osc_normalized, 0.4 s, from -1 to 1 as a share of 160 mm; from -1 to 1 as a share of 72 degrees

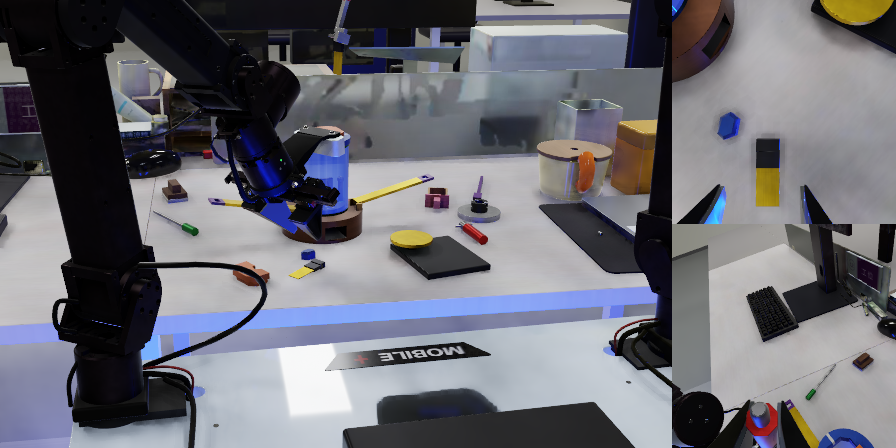R 358 -8 361, 27 93 -26, 91 -34 -25, 13. L 259 74 61, 30 -43 -85, -79 -62 4, 39. Camera -726 238 437, 92 -19 -35, -20 -98 1

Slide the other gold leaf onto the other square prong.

[0.003, 0.002, -0.004, 0.000, 0.000, 0.000, 1.00, -0.009, 0.007, -0.002, 0.006, 0.003, -0.008, 0.08]
